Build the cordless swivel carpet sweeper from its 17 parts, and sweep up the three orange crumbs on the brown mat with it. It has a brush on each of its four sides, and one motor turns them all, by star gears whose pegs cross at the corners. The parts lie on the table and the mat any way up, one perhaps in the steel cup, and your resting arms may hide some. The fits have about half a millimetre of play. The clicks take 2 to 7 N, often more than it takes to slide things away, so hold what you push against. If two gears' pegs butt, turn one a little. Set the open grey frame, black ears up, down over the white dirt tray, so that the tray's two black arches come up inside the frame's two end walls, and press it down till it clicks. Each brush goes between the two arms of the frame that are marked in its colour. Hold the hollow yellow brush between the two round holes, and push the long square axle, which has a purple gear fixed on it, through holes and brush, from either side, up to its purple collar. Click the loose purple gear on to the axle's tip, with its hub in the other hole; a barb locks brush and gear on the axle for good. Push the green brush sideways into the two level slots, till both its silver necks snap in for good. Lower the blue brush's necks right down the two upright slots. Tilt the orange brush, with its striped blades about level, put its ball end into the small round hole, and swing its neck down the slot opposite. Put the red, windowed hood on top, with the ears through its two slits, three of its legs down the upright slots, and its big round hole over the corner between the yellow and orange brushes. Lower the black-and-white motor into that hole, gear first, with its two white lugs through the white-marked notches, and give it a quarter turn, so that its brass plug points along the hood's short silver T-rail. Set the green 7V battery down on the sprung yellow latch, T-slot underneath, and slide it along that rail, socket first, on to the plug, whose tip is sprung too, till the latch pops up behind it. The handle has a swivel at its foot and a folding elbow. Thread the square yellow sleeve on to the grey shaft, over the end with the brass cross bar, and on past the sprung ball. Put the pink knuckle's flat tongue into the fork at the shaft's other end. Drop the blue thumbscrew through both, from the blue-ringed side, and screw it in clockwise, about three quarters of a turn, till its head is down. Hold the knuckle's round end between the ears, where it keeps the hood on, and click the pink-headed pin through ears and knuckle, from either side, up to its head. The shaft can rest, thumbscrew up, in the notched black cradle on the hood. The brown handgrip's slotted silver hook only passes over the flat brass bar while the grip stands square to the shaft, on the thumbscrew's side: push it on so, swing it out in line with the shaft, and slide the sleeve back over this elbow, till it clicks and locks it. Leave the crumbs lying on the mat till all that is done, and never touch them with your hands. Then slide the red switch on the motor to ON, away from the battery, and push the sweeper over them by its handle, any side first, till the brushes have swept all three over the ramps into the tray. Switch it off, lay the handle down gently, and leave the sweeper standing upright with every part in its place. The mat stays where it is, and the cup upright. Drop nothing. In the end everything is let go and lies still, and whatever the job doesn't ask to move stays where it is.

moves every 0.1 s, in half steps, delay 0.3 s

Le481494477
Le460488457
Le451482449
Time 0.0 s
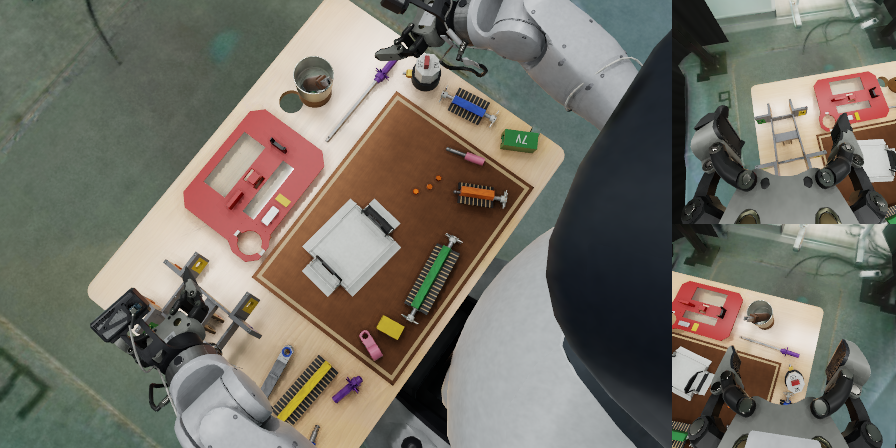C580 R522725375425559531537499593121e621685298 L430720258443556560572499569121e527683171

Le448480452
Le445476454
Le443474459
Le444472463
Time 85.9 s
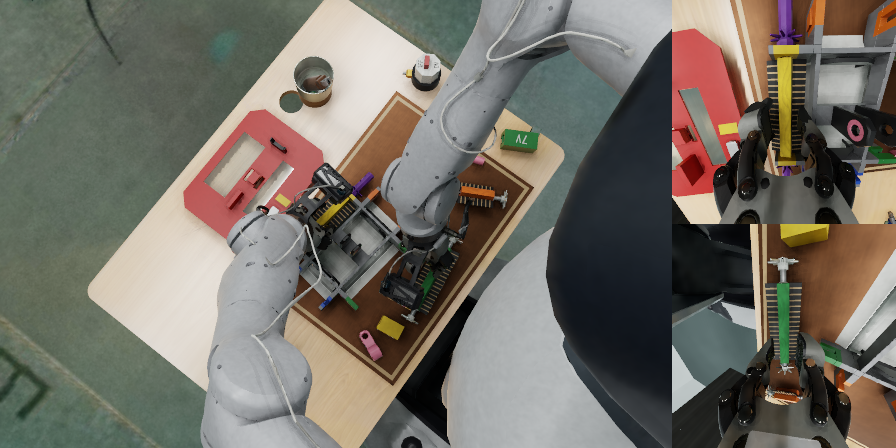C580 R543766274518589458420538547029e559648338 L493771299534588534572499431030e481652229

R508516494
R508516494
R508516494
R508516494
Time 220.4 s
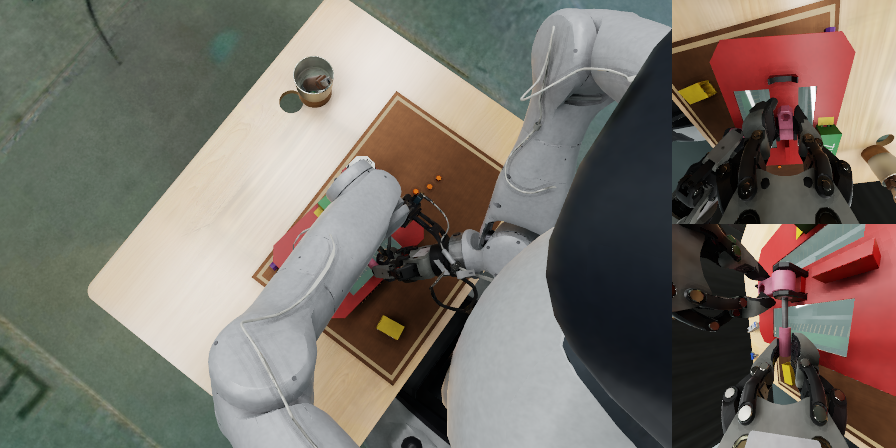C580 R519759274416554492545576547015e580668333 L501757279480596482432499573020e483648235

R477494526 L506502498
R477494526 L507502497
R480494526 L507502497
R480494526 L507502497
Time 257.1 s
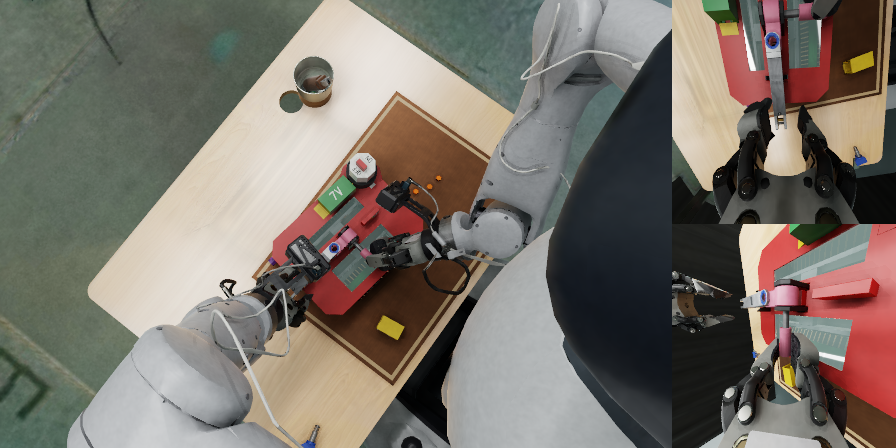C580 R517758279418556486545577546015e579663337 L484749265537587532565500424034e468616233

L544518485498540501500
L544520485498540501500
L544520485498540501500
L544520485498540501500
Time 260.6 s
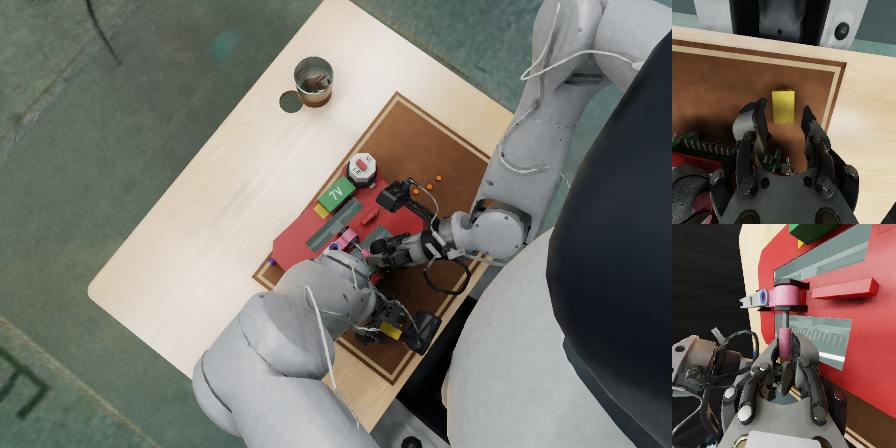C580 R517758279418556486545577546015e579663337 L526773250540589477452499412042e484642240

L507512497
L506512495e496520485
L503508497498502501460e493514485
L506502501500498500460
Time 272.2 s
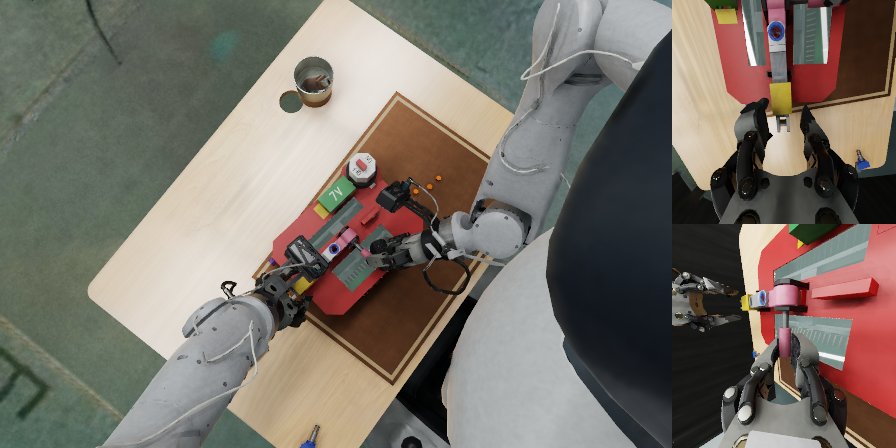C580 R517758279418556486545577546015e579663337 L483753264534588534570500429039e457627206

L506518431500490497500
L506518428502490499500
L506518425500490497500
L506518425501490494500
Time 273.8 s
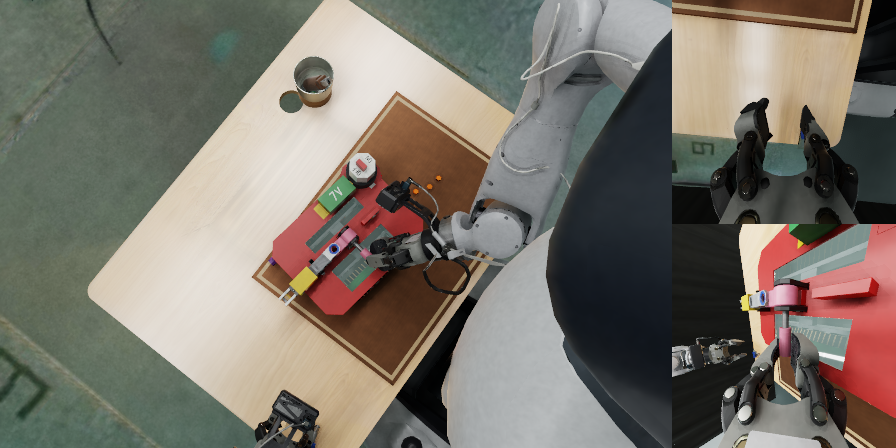C580 R517758279418556486545577546015e579663337 L483764208528582550587500451039e458633172

L502510465499494498500
L499508467502494499500
L501508466
L500508472500496500500
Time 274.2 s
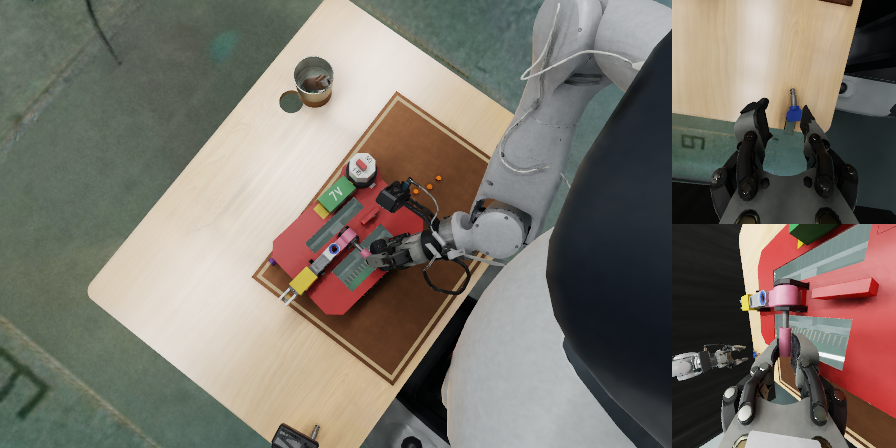C580 R517758279418556486545577546015e579663337 L484767197526581552590499456039e460637167

L501506479
L500506482500496500500
L500504484
L499504486500496500500
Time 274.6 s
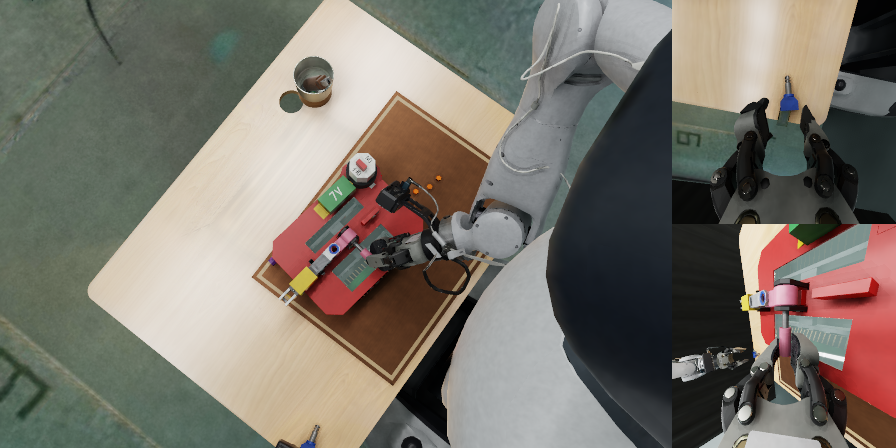C580 R517758279418556486545577546015e579663337 L484769191525581553591499459039e462638164

L499504486
L500504487
L499502493
hold
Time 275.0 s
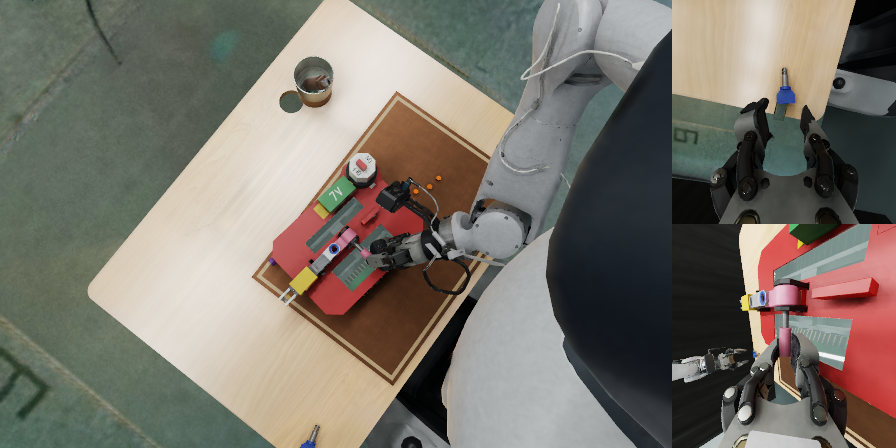C580 R517758279418556486545577546015e579663337 L484770188524581554592499460039e463639163

hold
hold
hold
hold
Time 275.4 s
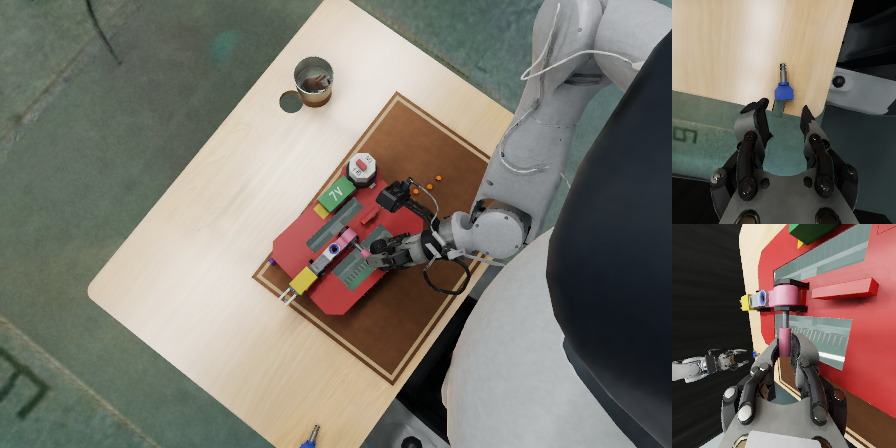C580 R517758279418556486545577546015e579663337 L484770187524581554592499461039e463640163

L505512509502498499500
L507522518
L511524520
L507516512500500500500
L506512508
L505512509
L506514511
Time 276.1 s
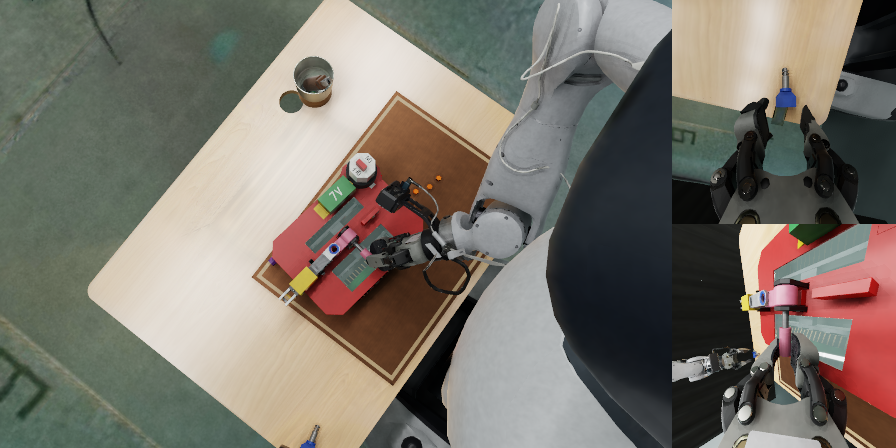C580 R517758279418556486545577546015e579663337 L485773190523580555592499462039e464644165

L505514509
L506512508
L505512509
L504508505500500500461
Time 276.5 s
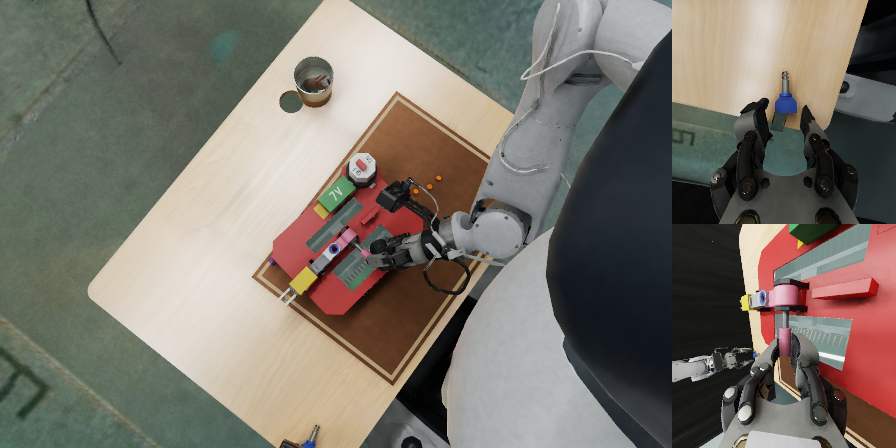C580 R517758279418556486545577546015e579663337 L485776191523580555593499462039e465646166

L503504503500500500461
L501500502499500498471
L501500502497500500471
L501500502498500501471
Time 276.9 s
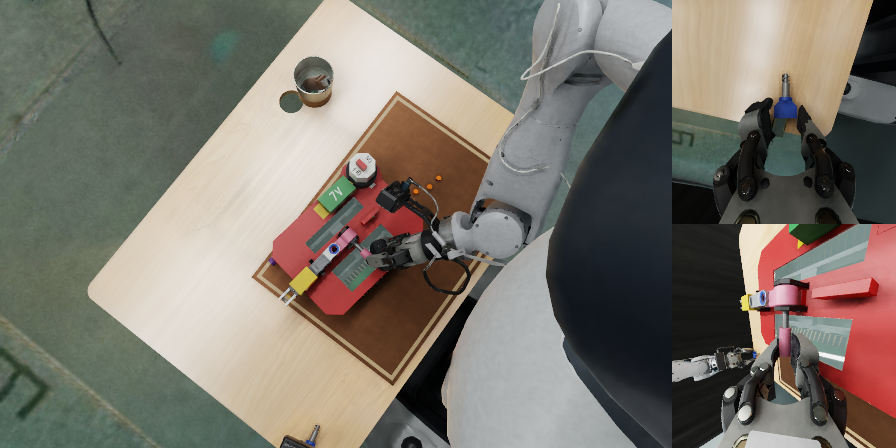C580 R517758279418556486545577546015e579663337 L486777192523580555593499462030e465648167

hold
hold
hold
hold
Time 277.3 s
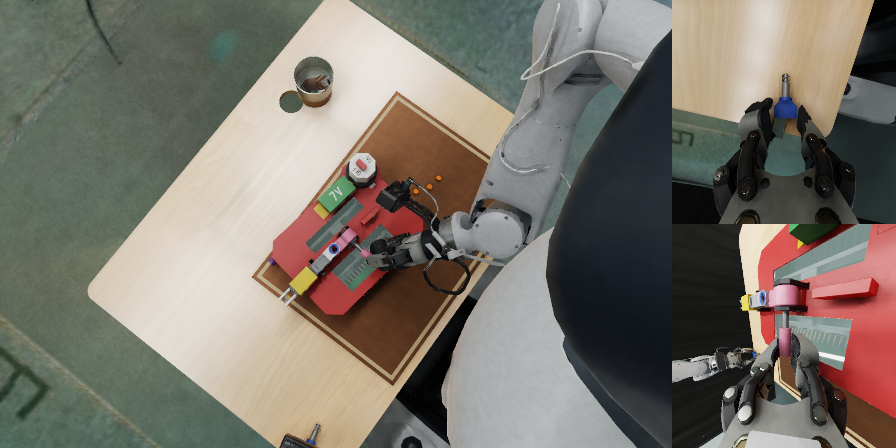C580 R517758279418556486545577546015e579663337 L486777193523581555593499463030e465647167

L501474502497498497490
L501446507496496495490
L500448528492488493490
L501464546486480489490
L505472557483476485490
L502474563480474485490
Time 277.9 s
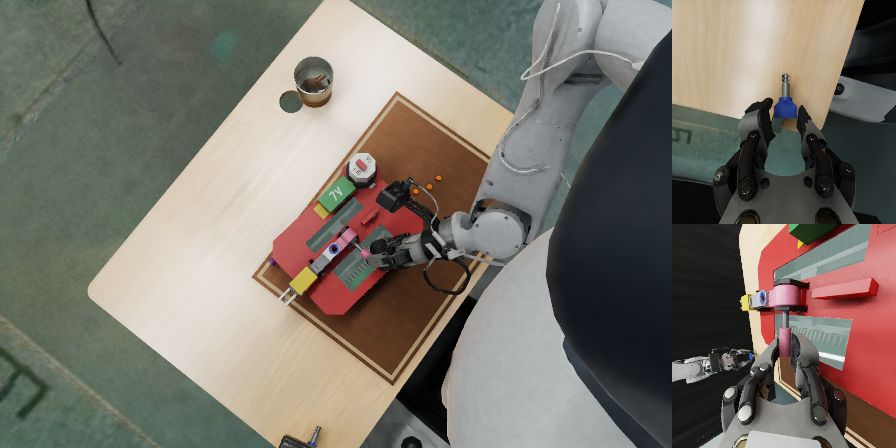C580 R517758279418556486545577546015e579663337 L487772193523582552594496465030e463641165

L505474566482472484490
L503476567482472484490
L506476565479474484490
L504476569482474484490
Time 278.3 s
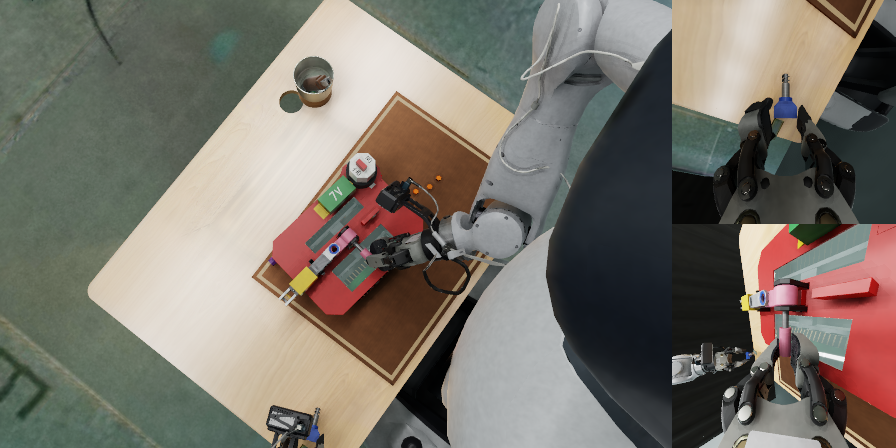C580 R517758279418556486545577546015e579663337 L488767202523587543597482485030e460634166

L505476570482474484490
L506476565480474485490
L506476567482474484490
L507476566481474482490e491494543
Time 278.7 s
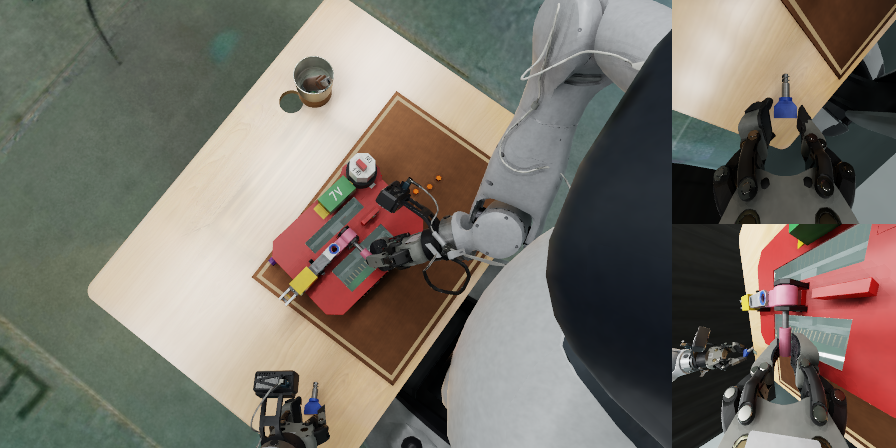C580 R517758279418556486545577546015e579663337 L489763212526590534595469509030e458631170

L505478566480474485490e491496546
L502478566480476485490
L503478564482474484490
L502478566480474485490
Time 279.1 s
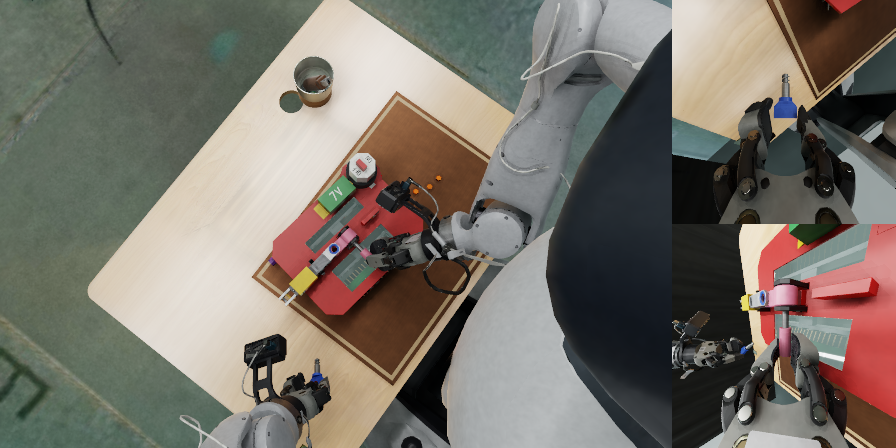C580 R517758279418556486545577546015e579663337 L492759223532592524586461534030e456630177

L506478565480474485490
L506478567480474485490
L506480562479474484490
L506480562481474482490
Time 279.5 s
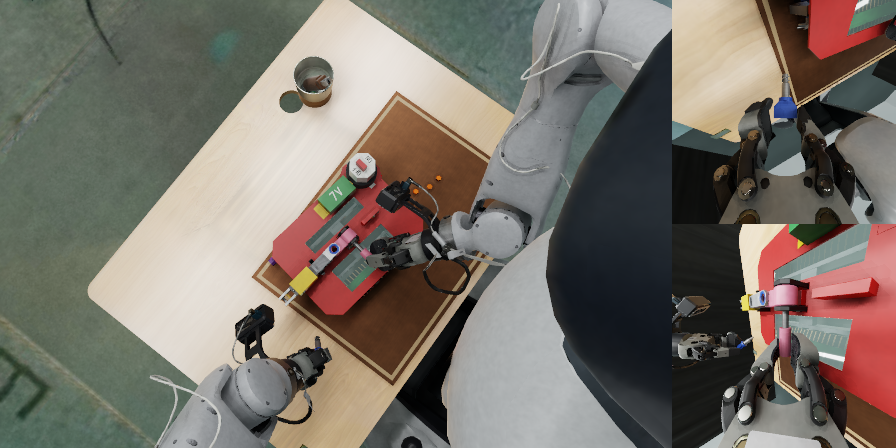C580 R517758279418556486545577546015e579663337 L493755234539591516572459556030e455631185

L506480562480474485490
L506480562480474485490
L509480565481472482490
L506480562479472484490
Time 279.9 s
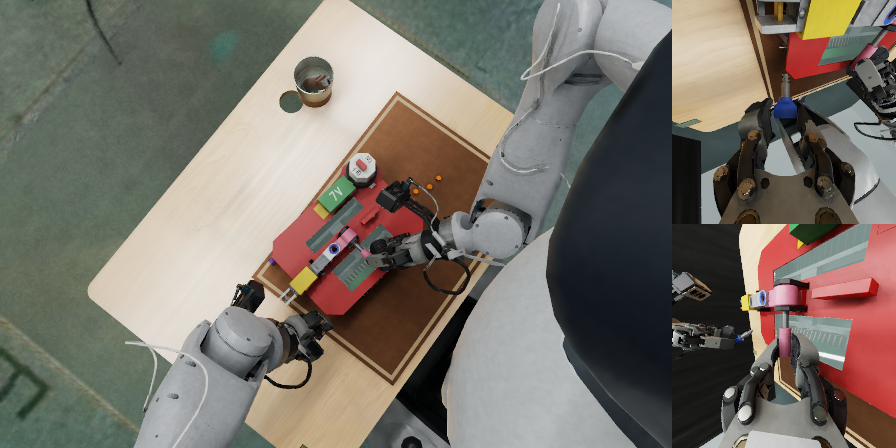C580 R517758279418556486545577546015e579663337 L495751244546588510556462573030e456633192

L509480562479474484490
L509480562480474485490
L509482562480472485490
L508480561479472484490
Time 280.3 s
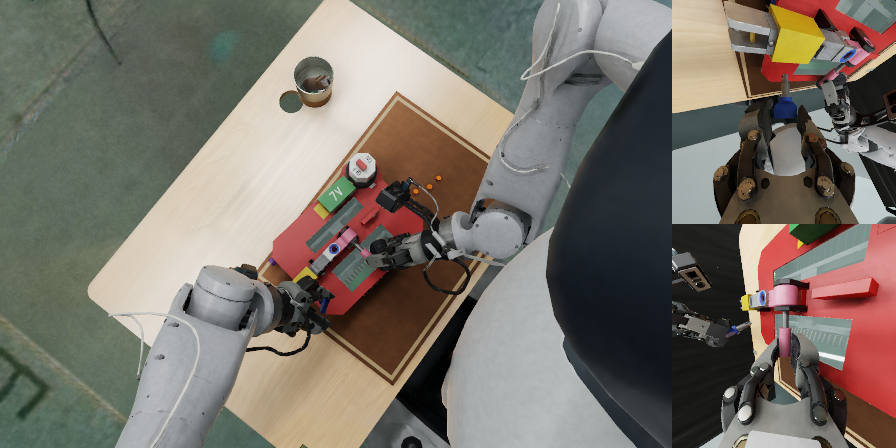C580 R517758279418556486545577546015e579663337 L497746257556583506532472590030e458636201

L508480561479474484490
L506484555483478485490
L506490539490484490490
L504494530491486492490
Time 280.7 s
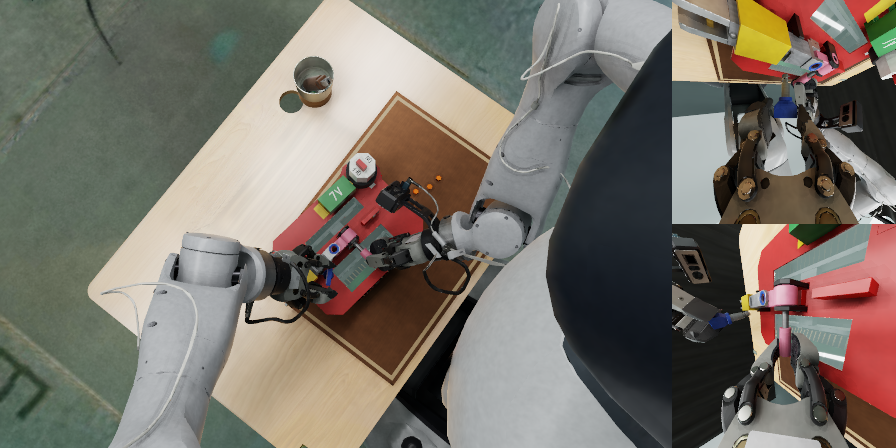C580 R517758279418556486545577546015e579663337 L499742267563577505513483598030e461639208

L506494529491486492490e515498534
L506494529492488493490e515494534
L498500517492494499490
L497506513496496498490
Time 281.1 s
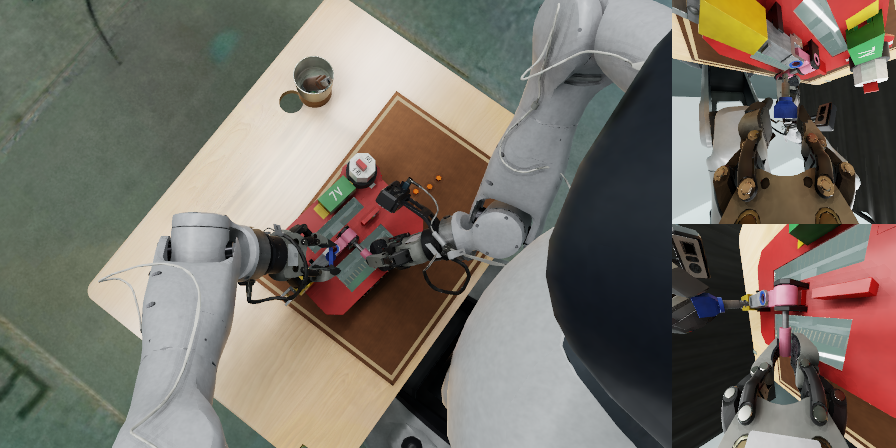C580 R517758279418556486545577546015e579663337 L500739275569572506499493600030e465642214

L501510507
L503516503497498500490
L504516505
L504514505e514502520
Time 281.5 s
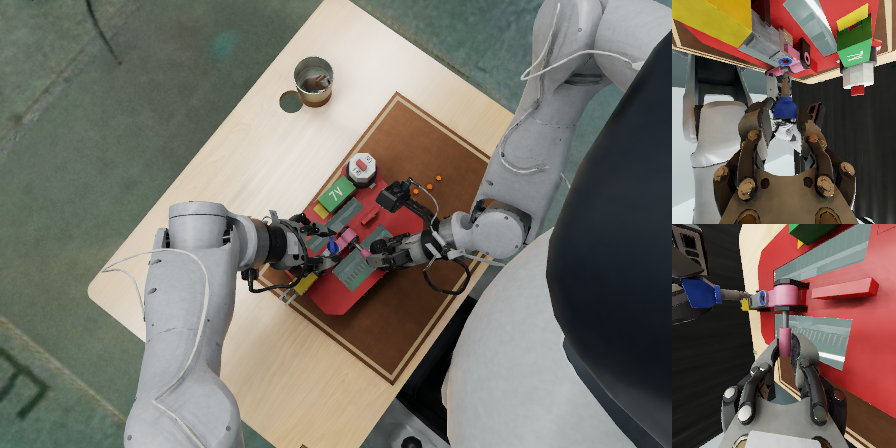C580 R517758279418556486545577546015e579663337 L501738279571570507492498600030e467642220

L501508502e508496516
hold
hold
L501498504
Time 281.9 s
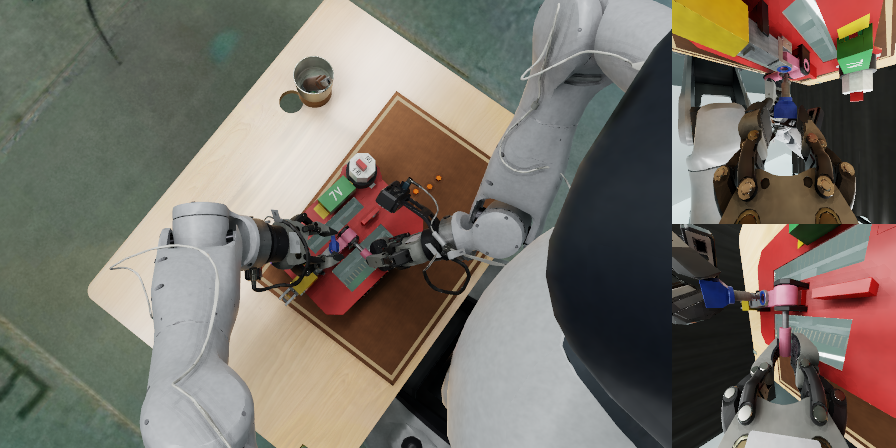C580 R517758279418556486545577546015e579663337 L501741280572569507491499600030e469644222

L501498504
hold
hold
hold
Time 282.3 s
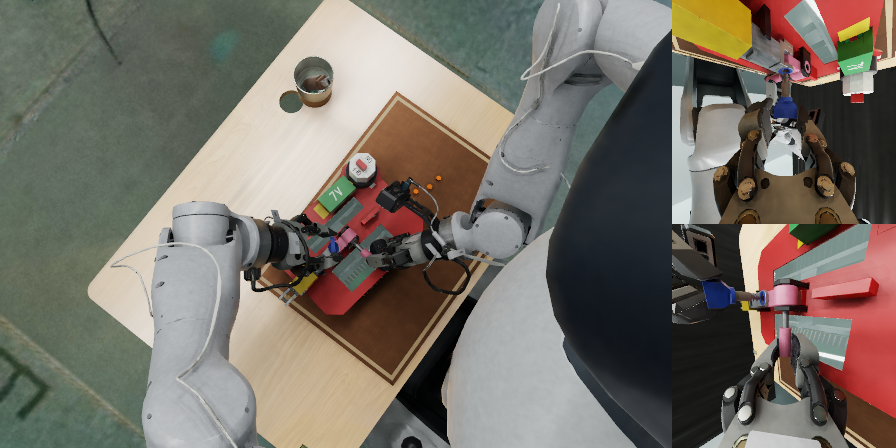C580 R517758279418556486545577546015e579663337 L501741280572570507491500600030e469643223

L498500501499498498490
L498500501496496498490
L502502499496494498490
L504502499496494498490
hold
Le501494507
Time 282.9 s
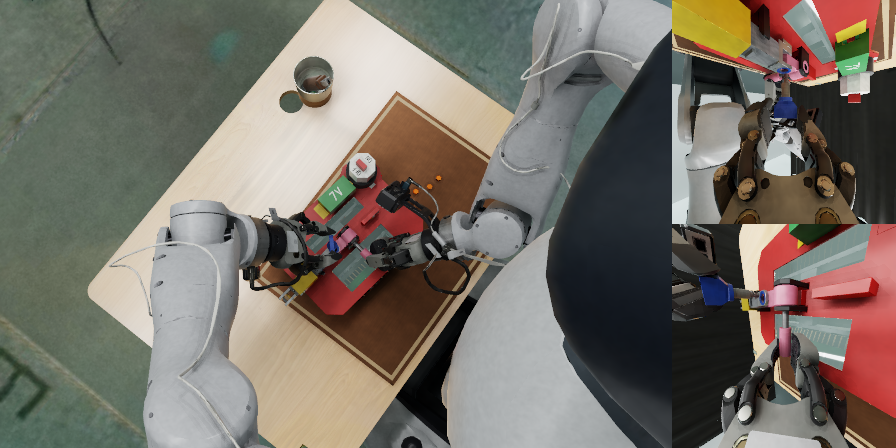C580 R517758279418556486545577546015e579663337 L501741280572569507489501599030e470643223

Le501494507
L497502497
hold
hold
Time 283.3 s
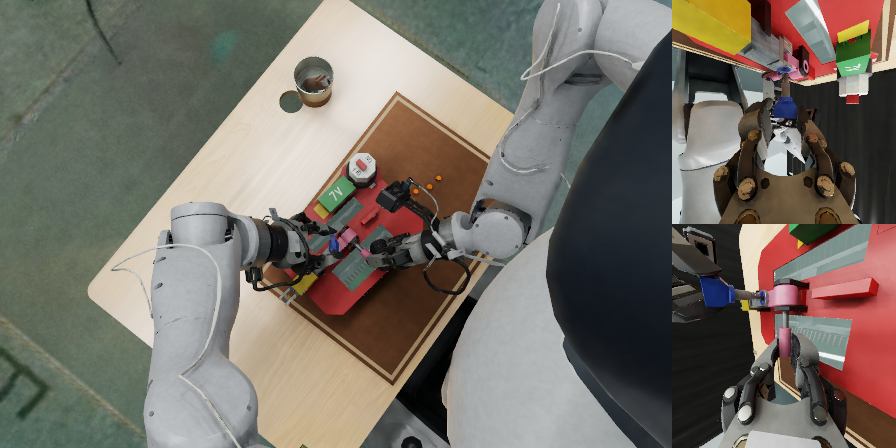C580 R517758279418556486545577546015e579663337 L501741281572569508487502599030e470643223

hold
hold
L502502499
L500504497
L500504497
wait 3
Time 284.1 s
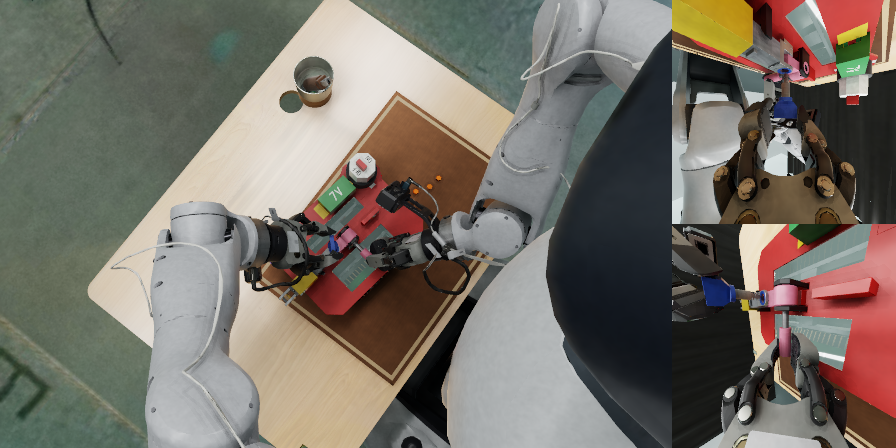C580 R517758279418556486545577546015e579663337 L501741280572569508487502599030e470643224

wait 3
L500502500
L500506500
L501508502
L503508500
L502508499
L500508500
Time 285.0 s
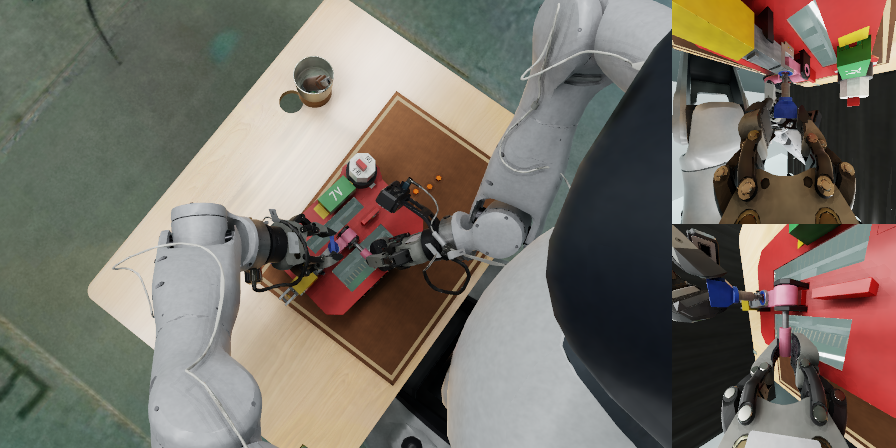C580 R517758279418556486545577546015e579663337 L501742280572569508487502599030e470644224

L500506500e506496511
Le502492509
L496500498
L496498501
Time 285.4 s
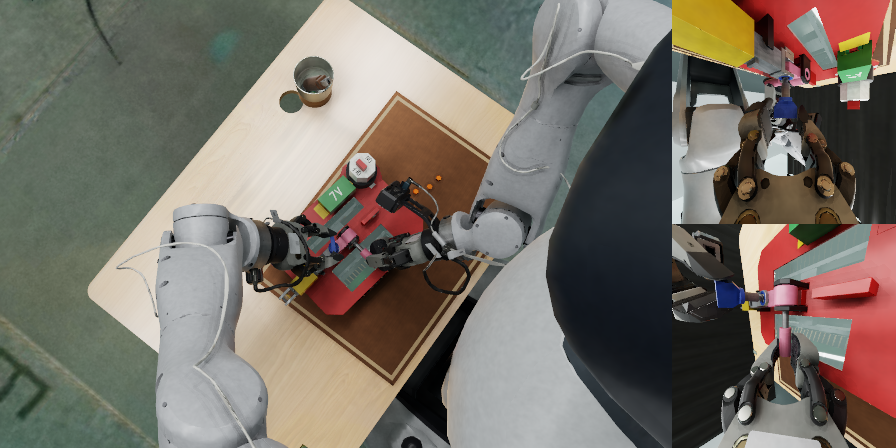C580 R517758279418556486545577546015e579663337 L501744280572569508487503599030e471645225

L497498503
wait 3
L500502500
L500504500
L500506500
L502508499
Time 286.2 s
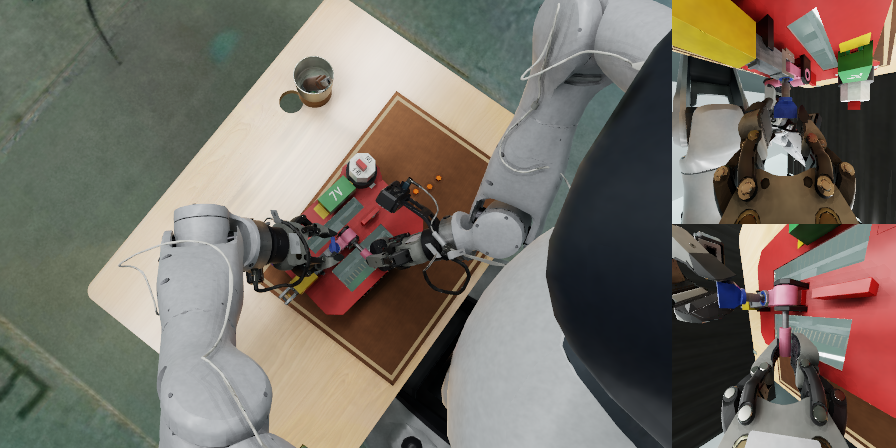C580 R517758279418556486545577546015e579663337 L501744280572569508487502599030e472644226

L502508496
L502508496
L502508496
L502508496
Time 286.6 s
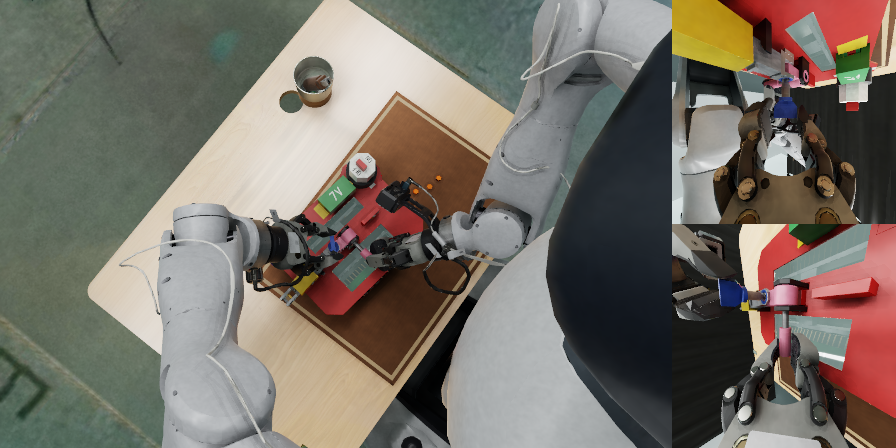C580 R517758279418556486545577546015e579663337 L501744281572569508487502599030e473645226

L502508496
L502508496
L502508496
L502508496
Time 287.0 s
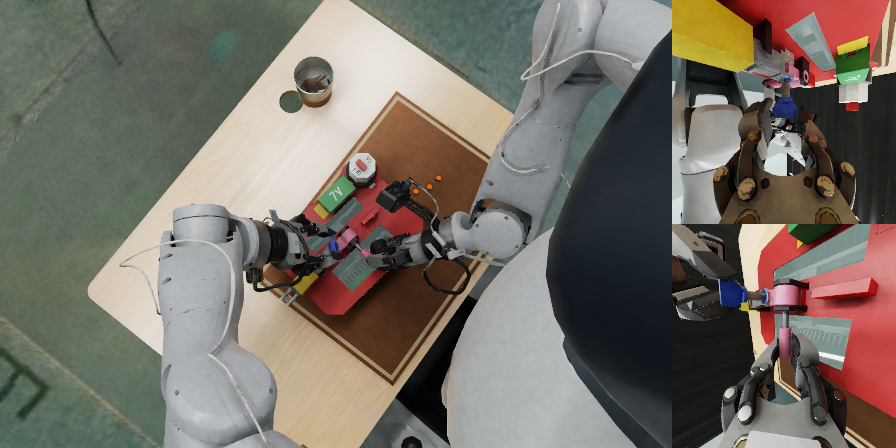C580 R517758279418556486545577546015e579663337 L501745281573568508487503599030e473645226

L502508496
L502508496
L502508496
L502508496
L502508496
L502508496
L502508496
L502504496
L502500496
L502498496
L500496497
L499496498
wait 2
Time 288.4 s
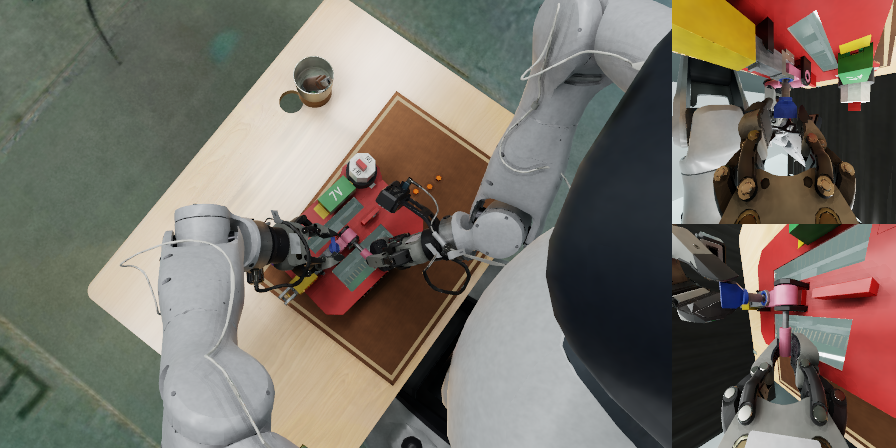C580 R517758279418556486545577546015e579663337 L501744280572569507487503599030e472645226

hold
hold
L502500499
hold
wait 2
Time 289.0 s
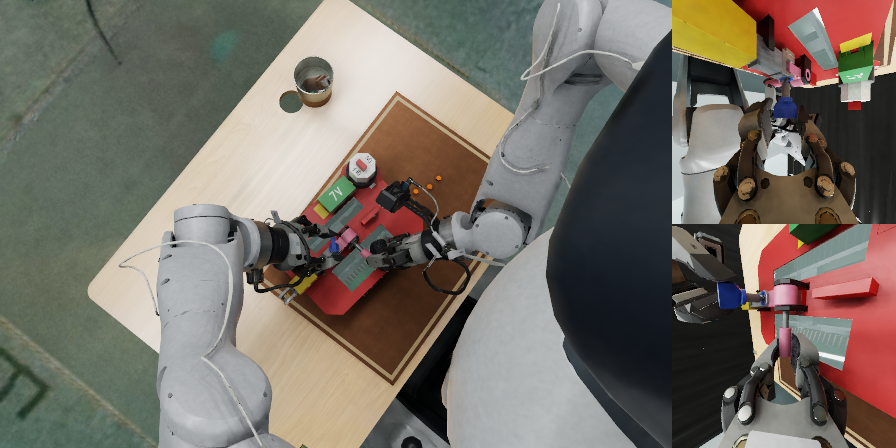C580 R517758279418556486545577546015e579663337 L501744280572569508487503599030e472644226

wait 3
L503502500
L503504500
L504506499
L504506499
L503508500
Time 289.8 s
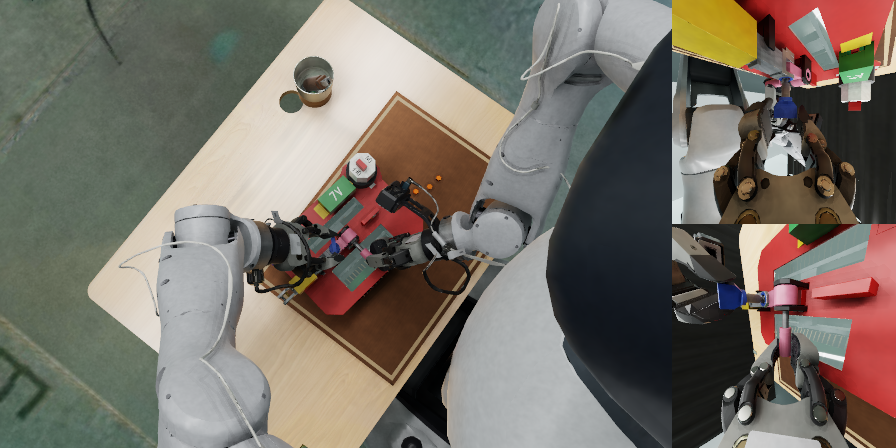C580 R517758279418556486545577546015e579663337 L501744280572569508487503599030e472644226

L502508499
L503506497
L503504497
Le502494509
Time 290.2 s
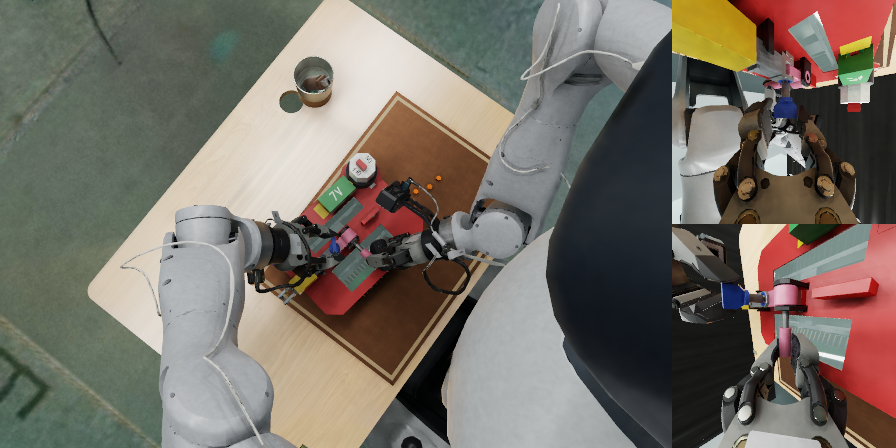C580 R517758279418556486545577546015e579663337 L502745280572569508487502599030e472645226

Le501494507
hold
hold
hold
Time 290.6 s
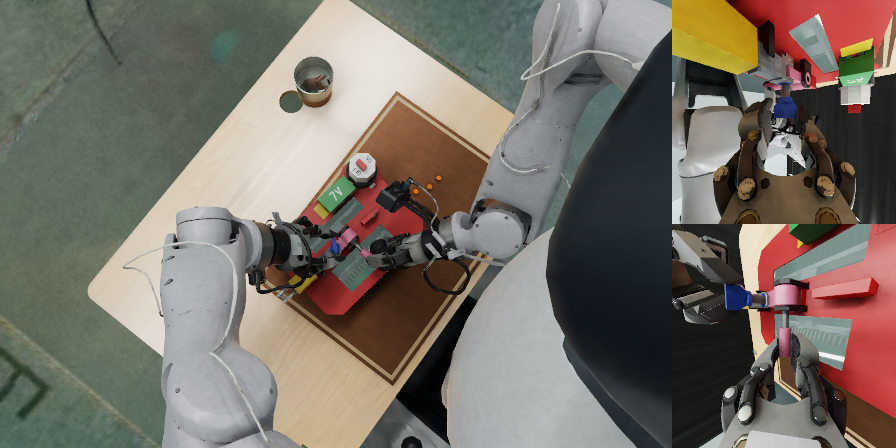C580 R517758279418556486545577546015e579663337 L502746280572569508486502599030e473645226

L502502499
L502506499
L502510499
L502510499
L502506499
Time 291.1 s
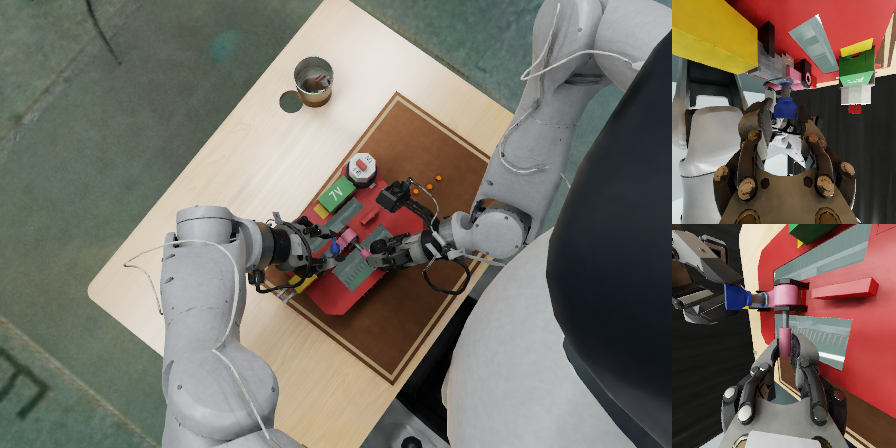C580 R517758279418556486545577546015e579663337 L502746280572569508487502599030e473645227

hold
hold
hold
R500500500500500500514 L502502499500500500515
